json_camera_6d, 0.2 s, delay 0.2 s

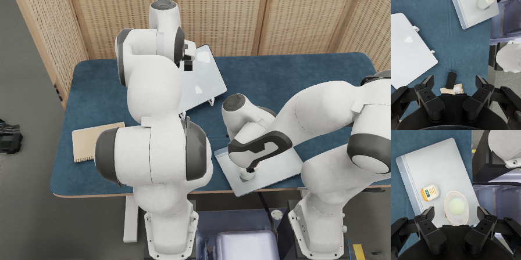R 194 105 1334, 25 56 79, 3 81 -59, 85. L -86 -134 1258, -1 61 79, -1 79 -61, 85. Camera 1251, 0 -59 -81
{"right": {"position": [0.194, 0.105, 1.334], "rotation": [0.967, -0.174, -0.189, 0.030, 0.808, -0.588], "gripper": 0.085}, "left": {"position": [-0.086, -0.134, 1.258], "rotation": [1.000, 0.013, -0.003, -0.013, 0.790, -0.613], "gripper": 0.085}}

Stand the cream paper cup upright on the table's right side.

{"right": {"position": [0.194, 0.114, 1.345], "rotation": [0.965, -0.200, -0.169, 0.064, 0.807, -0.588], "gripper": 0.085}, "left": {"position": [-0.086, -0.134, 1.258], "rotation": [1.000, 0.013, -0.003, -0.013, 0.790, -0.613], "gripper": 0.085}}
